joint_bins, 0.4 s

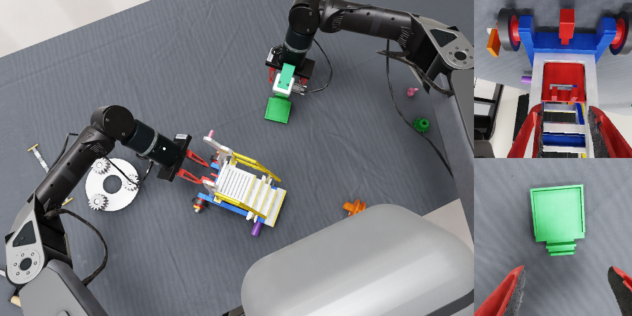R joints 30 153 -110 4 -82 -93, 523 -218 89, -15 16 -98, 70 72 1, 65. L joints -26 158 -105 -32 78 -88, 400 74 115, -52 -47 -71, 68 -74 -1, 31. Camera 217 68 923, 21 -10 -97, -44 -90 0

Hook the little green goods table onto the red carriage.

126 130 125 126 128 124 188 128 128 128 128 128 128 84
